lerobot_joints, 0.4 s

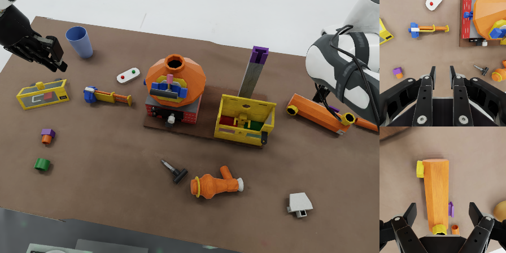R joints 34 20 -29 -98 2 121 -60, 664 -326 135, 10 -11 -99, 92 -38 13, 84. L joints -47 -29 39 -121 5 107 -7, 474 391 303, 12 -24 -96, -3 -97 24, 26. Camera 140 4 763, 45 8 -89, 19 -98 1
{"right_j1.pos": 34.1, "right_j2.pos": 20.4, "right_j3.pos": -29.0, "right_j4.pos": -98.0, "right_j5.pos": 2.0, "right_j6.pos": 121.4, "right_j7.pos": -60.1, "right_grip.pos": 95, "left_j1.pos": -47.3, "left_j2.pos": -29.3, "left_j3.pos": 38.6, "left_j4.pos": -120.8, "left_j5.pos": 5.1, "left_j6.pos": 106.5, "left_j7.pos": -7.3, "left_grip.pos": 30}

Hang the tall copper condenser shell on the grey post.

{"right_j1.pos": 28.4, "right_j2.pos": 24.8, "right_j3.pos": -25.6, "right_j4.pos": -96.5, "right_j5.pos": 10.5, "right_j6.pos": 119.9, "right_j7.pos": -67.6, "right_grip.pos": 96, "left_j1.pos": -47.3, "left_j2.pos": -28.3, "left_j3.pos": 38.7, "left_j4.pos": -120.1, "left_j5.pos": 5.1, "left_j6.pos": 106.5, "left_j7.pos": -7.4, "left_grip.pos": 30}
